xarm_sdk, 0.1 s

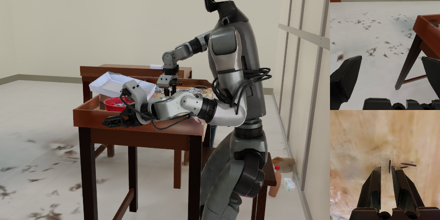R 238 -263 25, -1 1 -100, 99 -15 -1, 13. L 287 214 84, 92 -24 -30, -24 -97 4, 82. Camera -68 1071 367, 23 -93 -27, -97 -24 1
right.set_servo_cartesian([238.0, -263.2, 25.1, -179.3, -0.5, 81.2])
right.set_gripper_position(133)
left.set_servo_cartesian([286.6, 214.3, 83.6, 171.9, -72.4, -6.3])
left.set_gripper_position(850)

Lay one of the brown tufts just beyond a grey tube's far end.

right.set_servo_cartesian([243.2, -261.2, 28.1, -180.4, -1.1, 81.7])
right.set_gripper_position(124)
